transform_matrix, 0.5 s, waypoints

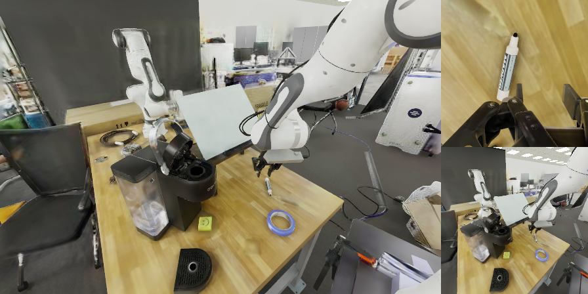R 531 -189 97, 13 0 -99, 63 77 8, 48. Camera 243 395 617, 59 -63 -51, -74 -67 -3
matrix: -0.765 0.631 0.129 0.531 0.636 0.771 0.004 -0.189 -0.097 0.085 -0.992 0.097; gripper: 0.048

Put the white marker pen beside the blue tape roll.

matrix: -0.629 0.777 0.000 0.525 0.777 0.629 0.000 -0.229 0.000 0.000 -1.000 0.102
